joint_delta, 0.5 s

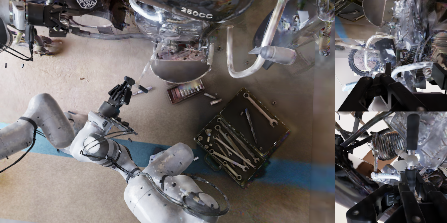R joints 62 -45 27 -161 -72 97 73, 258 -3 445, 98 -20 0, 14 70 -70, 19. L joints -34 -66 45 -143 -18 120 68, 386 254 511, 40 -81 -43, 90 44 0, 68. Camera 76 -234 1447, 13 5 -99, 38 -93 0

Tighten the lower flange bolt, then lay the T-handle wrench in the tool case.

R538395467473645420363481 L500500500500500500500501
